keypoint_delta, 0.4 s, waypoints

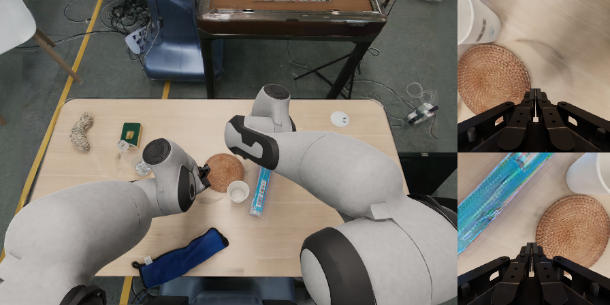R 64 832 357, -18 98 -12, -84 -22 -49, 1. L -103 831 255, 19 98 8, -84 20 -50, 1. Camera 891, 0 91 40, 100 0 0

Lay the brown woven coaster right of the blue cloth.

R502528499495500501503502506 L499530501502498507495500502
